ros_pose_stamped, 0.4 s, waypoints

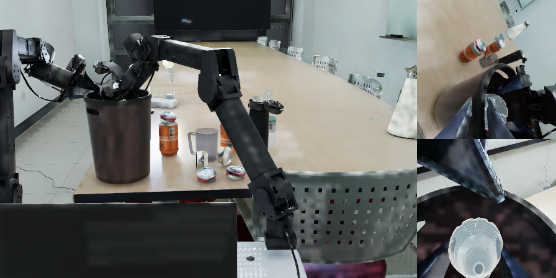R 397 136 213, 27 66 -70, 92 -38 0, 54. L 438 190 244, 37 -80 -46, -41 -59 70, 19. Camera -854 -151 488, 96 0 -29, 0 -100 -1
right_pose: {position: {x: 0.3974, y: 0.1363, z: 0.2133}, orientation: {x: -0.766, y: -0.512, z: -0.323, w: 0.217}}
right_gripper: {position: 0.0541}
left_pose: {position: {x: 0.4380, y: 0.1895, z: 0.2440}, orientation: {x: 0.850, y: -0.100, z: 0.270, w: 0.441}}
left_gripper: {position: 0.0185}

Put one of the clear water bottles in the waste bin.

right_pose: {position: {x: 0.3986, y: 0.1426, z: 0.2032}, orientation: {x: -0.765, y: -0.519, z: -0.317, w: 0.213}}
right_gripper: {position: 0.0722}
left_pose: {position: {x: 0.4378, y: 0.1895, z: 0.2440}, orientation: {x: 0.850, y: -0.099, z: 0.270, w: 0.441}}
left_gripper: {position: 0.0145}
